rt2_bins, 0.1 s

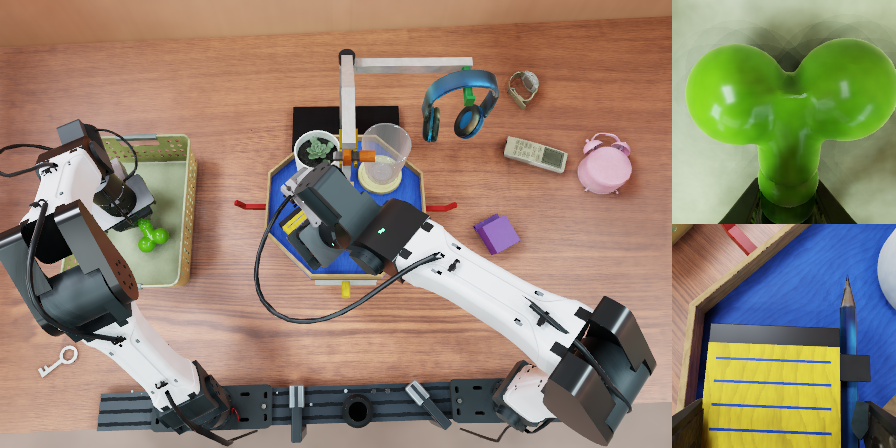R 273 69 161, 33 42 -85, 70 -71 -8, 72. L 345 410 23, -1 -1 -100, 54 -84 0, 22. Camera 33 31 895, 32 0 -95, -2 -100 -1

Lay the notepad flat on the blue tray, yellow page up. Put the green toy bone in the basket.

0 128 128 128 129 128 128 171 128 128 128 128 128 128 255
